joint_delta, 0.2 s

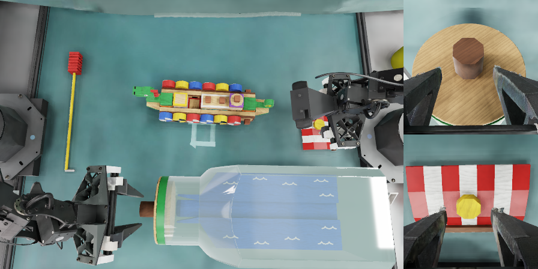R joints -11 -17 60 -2 46 -12, 38 -284 48, 0 0 -100, 100 3 0, 40. L joints -34 -6 38 29 36 126, -160 126 130, -1 -50 -86, 100 -2 0, 46. Camera -126 4 667, 21 -1 -98, 1 -100 1

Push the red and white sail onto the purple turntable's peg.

R502533514495454506501 L500500500500500500501
